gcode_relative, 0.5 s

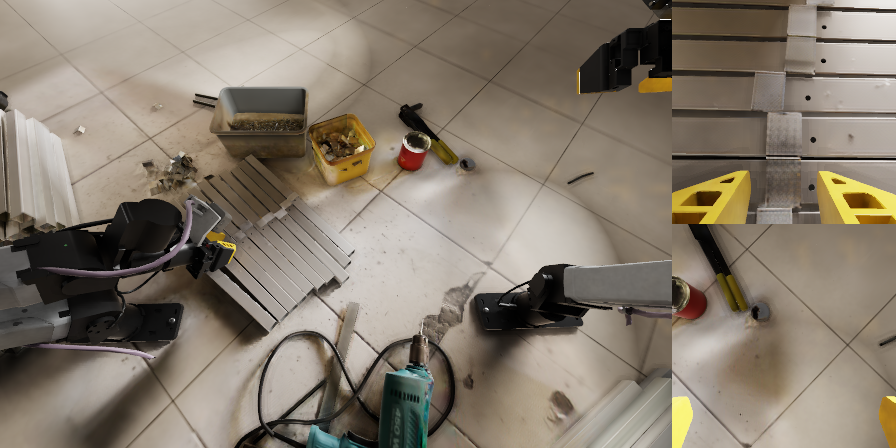R 272 -438 311, 49 1 -87, 2 -100 -1, 94. L 152 223 42, 47 -46 -75, -69 -72 1, 32. Camera -82 -4 559, 47 -2 -88, -3 -100 1

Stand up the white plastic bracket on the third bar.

T2 G91 G1 X-1.9 Y3.3 Z-8.8 A2.0 B1.4 C0.0 S31.0
